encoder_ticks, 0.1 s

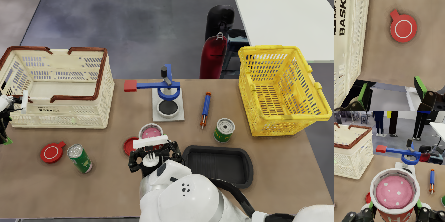R joints 23 -18 45 -145 -80 134 118, 328 19 219, 91 8 -40, 15 -98 14, 68. L joints -12 -21 24 -145 11 126 76, 411 509 132, -1 0 -100, -94 -34 0, 88. Camera -10 -4 864, 57 -2 -82, -2 -100 2
2308,1846,2557,403,1138,3574,3393,68,1916,1813,2325,396,2171,3487,2914,88

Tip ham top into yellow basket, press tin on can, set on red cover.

2294,1969,2610,462,1043,3532,3507,27,1916,1813,2325,396,2171,3487,2914,87
